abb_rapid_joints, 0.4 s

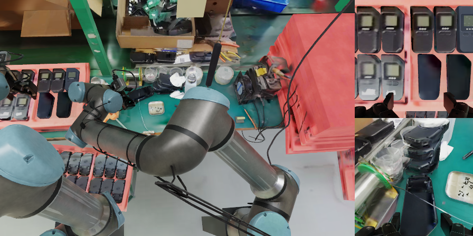R joints -32 -142 -72 -78 56 -46, 598 109 29, 32 -56 -77, -92 -39 -10, 65. L joints -56 -103 -104 -63 90 -146, 526 502 190, 0 0 -100, 0 -100 0, 80. Camera 69 -2 1035, 37 -8 -92, -8 -100 5
T_ROB_R: MoveAbsJ [-31.9,-141.7,-71.8,-78.3,55.6,-46.1], vmax, fine, tool0;
T_ROB_R: g_MoveTo 65.2;
T_ROB_L: MoveAbsJ [-56.2,-102.9,-104.4,-62.5,90.0,-146.0], vmax, fine, tool0;
T_ROB_L: g_MoveTo 79.7;

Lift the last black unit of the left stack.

T_ROB_R: MoveAbsJ [-32.4,-141.9,-72.4,-77.3,55.5,-46.5], vmax, fine, tool0;
T_ROB_R: g_MoveTo 65.5;
T_ROB_L: g_MoveTo 80.2;
